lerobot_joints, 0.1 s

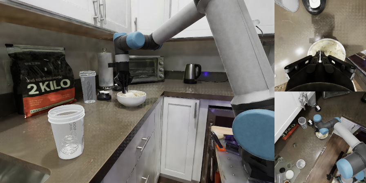R joints -211 -65 87 -108 -90 -3, 603 -204 89, -8 4 -100, -46 -89 0, 3. Camera 246 527 276, 35 -91 -23, -93 -36 0
{"j1.pos": -210.7, "j2.pos": -64.6, "j3.pos": 87.1, "j4.pos": -107.6, "j5.pos": -90.3, "j6.pos": -3.3, "grip.pos": 4}

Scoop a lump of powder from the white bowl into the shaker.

{"j1.pos": -210.6, "j2.pos": -64.7, "j3.pos": 86.4, "j4.pos": -106.7, "j5.pos": -90.3, "j6.pos": -3.2, "grip.pos": 0}
